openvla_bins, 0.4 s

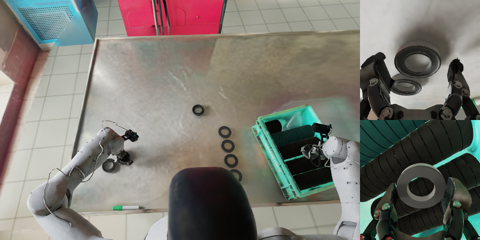R 643 155 1030, 8 17 98, 97 21 -12, 75. L -300 201 1120, 1 47 88, 78 54 -30, 93. Camera 1096, -1 -47 -88

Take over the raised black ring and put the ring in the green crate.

128 129 131 129 128 128 199 128 129 130 128 127 128 127
